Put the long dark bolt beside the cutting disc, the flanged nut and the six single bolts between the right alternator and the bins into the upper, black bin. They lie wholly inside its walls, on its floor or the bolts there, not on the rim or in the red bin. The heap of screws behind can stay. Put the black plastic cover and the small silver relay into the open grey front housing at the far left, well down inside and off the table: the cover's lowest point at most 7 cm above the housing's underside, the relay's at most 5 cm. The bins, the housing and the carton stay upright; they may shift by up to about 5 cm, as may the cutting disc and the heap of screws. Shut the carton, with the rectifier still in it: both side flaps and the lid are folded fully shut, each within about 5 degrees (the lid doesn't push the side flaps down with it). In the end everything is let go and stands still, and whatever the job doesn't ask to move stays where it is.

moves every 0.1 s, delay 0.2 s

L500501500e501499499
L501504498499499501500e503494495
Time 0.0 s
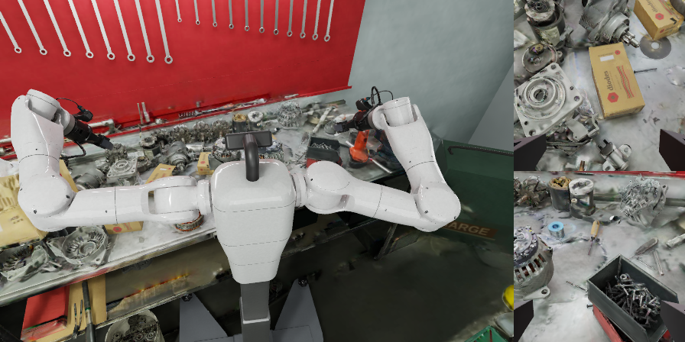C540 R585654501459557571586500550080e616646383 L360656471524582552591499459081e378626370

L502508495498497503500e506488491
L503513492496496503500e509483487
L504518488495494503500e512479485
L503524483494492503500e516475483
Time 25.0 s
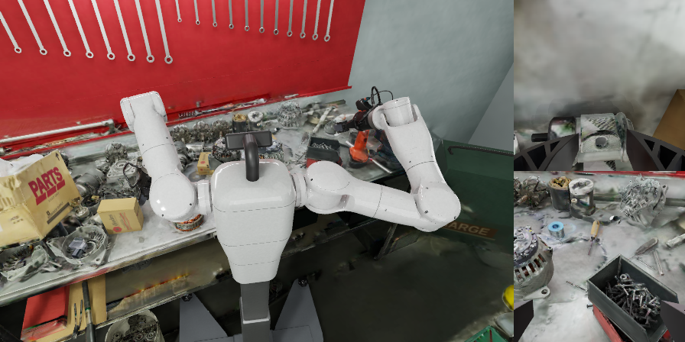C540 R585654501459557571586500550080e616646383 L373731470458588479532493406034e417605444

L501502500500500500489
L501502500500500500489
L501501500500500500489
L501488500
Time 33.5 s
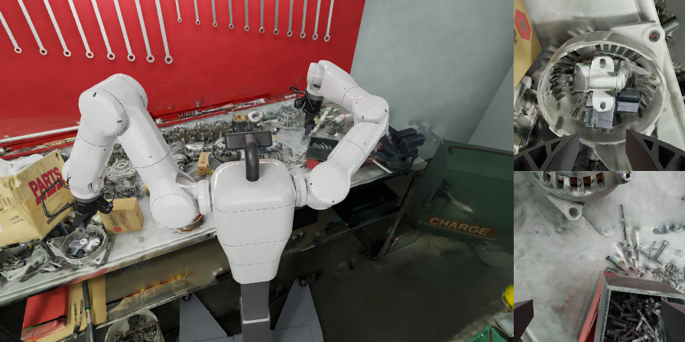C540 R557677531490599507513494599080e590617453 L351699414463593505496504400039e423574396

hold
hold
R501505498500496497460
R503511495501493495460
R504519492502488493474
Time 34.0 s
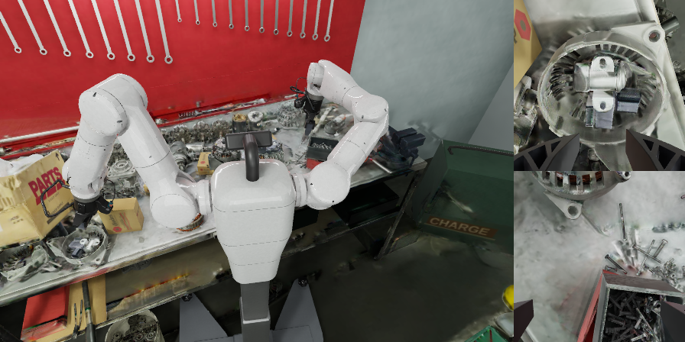C540 R557677531491599507512494599073e590617453 L351699414463593505496504400039e423574396

R505523490502485491493e503493493
R505525488501484490500e501490493
R506523488501484489500
R505525488502484490500
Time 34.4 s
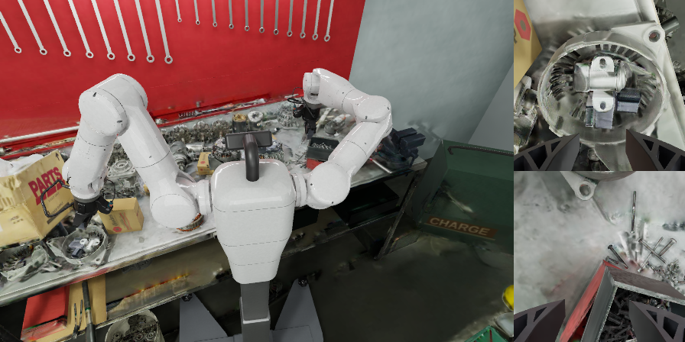C540 R559684528500600510493490599041e592616451 L351699414463593505496504400039e423574396

R505527487502484490500
R505527486502484490500
R504526487502484491500e502496495
R505528490502484491500e500496498
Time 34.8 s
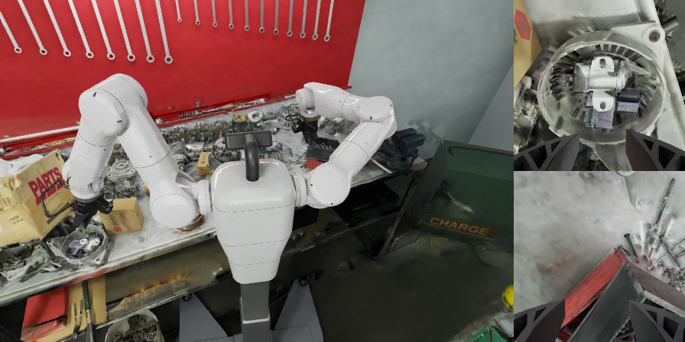C540 R561693525512598514472490595041e593616449 L351699414463593505496504400039e423574396

R507529493502484490500
R506529495501484490500
R507528498501484489500
R507528501502484489500
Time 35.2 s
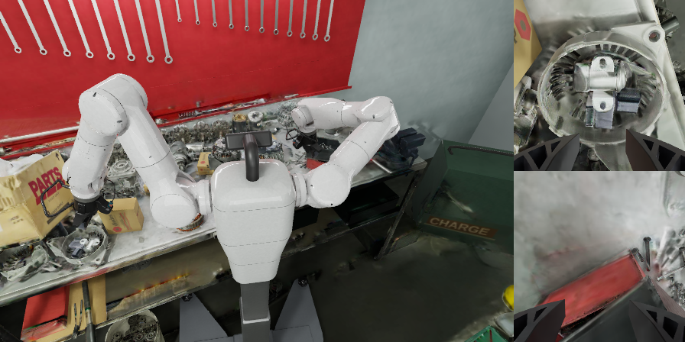C540 R564705522522595523446492584041e594615449 L351699414463593505496504400039e423574396

R507529503502485489500
R508530505502485489500
R509530507502485489500
R510531507501485489500
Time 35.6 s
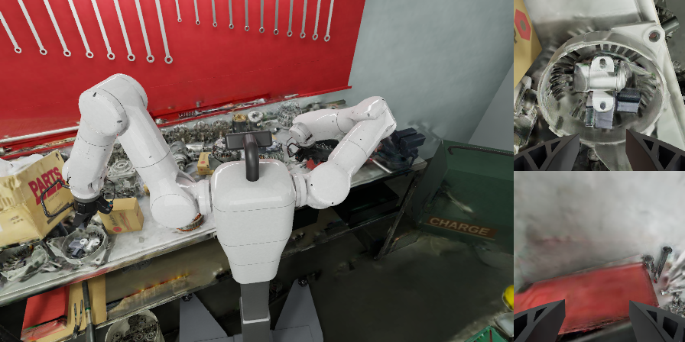C540 R566715523529590532430498571041e592616451 L351699414463593505496504400039e423574396

R510531508501485489500
R509526508502486490500
R508522507502488491500
R508514509501494494500
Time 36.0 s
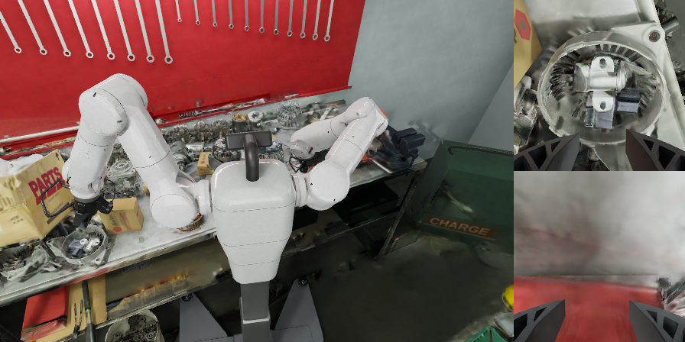C540 R570727527535584542416508554041e587620457 L351699414463593505496504400039e423574396

R509508512500498498500
R510502514
R512500513
R515499514
